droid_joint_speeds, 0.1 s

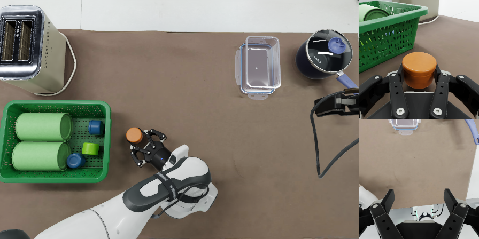R joints 1 1 7 -81 -5 81 12, 536 -340 399, 2 -10 -99, -5 -99 10, 87. L joints -23 36 -37 -112 84 80 -144, 520 145 38, 60 74 -30, 76 -64 -5, 52. Camera 446 7 862, 16 -2 -99, 0 -100 2

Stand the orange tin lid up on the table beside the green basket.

[0.00, 0.00, 0.00, 0.00, 0.00, 0.00, 0.00, 0.01, 0.00, 0.03, 0.01, 0.00, 0.01, 0.03, -0.03, 0.87]
